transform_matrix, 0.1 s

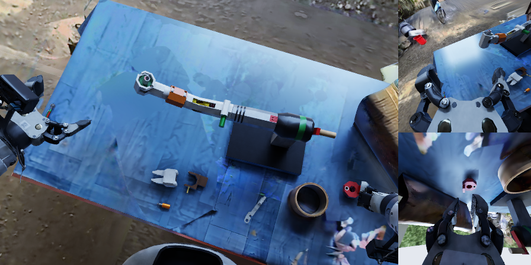R 394 -402 80, 35 0 -94, 1 100 0, 27. L 452 306 238, 84 -44 -32, -50 -86 -13, 120. Camera 232 -15 857, 30 5 -95, 17 -98 0
right matrix: -0.938 0.007 0.346 0.394 0.008 1.000 0.000 -0.402 -0.346 0.003 -0.938 0.080; gripper: 0.027
left matrix: 0.213 -0.497 0.841 0.452 -0.269 -0.858 -0.439 0.306 0.939 -0.133 -0.316 0.238; gripper: 0.120

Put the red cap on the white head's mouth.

right matrix: -0.939 0.013 0.344 0.394 0.012 1.000 -0.003 -0.409 -0.344 0.001 -0.939 0.077; gripper: 0.028
left matrix: 0.213 -0.496 0.842 0.452 -0.269 -0.858 -0.437 0.306 0.939 -0.134 -0.316 0.238
